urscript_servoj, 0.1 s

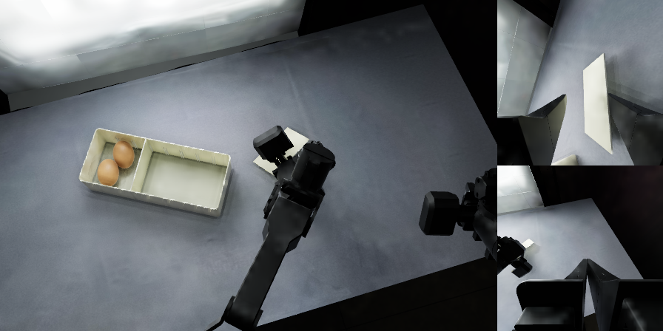R joints -17 71 73 -45 0 -1, 337 -353 274, 71 -22 -67, -29 -96 1, 0. L joints -41 154 132 -21 -24 40, 553 -138 46, 77 -14 -62, -62 -39 -68, 50. Camera 225 29 974, 32 -9 -94, -26 -97 0
servoj([-0.2960, 1.2386, 1.2820, -0.7798, -0.0019, -0.0094]) # right
rq_move(255) # right
servoj([-0.7125, 2.6819, 2.2984, -0.3640, -0.4118, 0.7064]) # left
rq_move(108) # left

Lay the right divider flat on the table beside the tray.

servoj([-0.7177, 2.6722, 2.2809, -0.3599, -0.4165, 0.7016]) # left
rq_move(26) # left
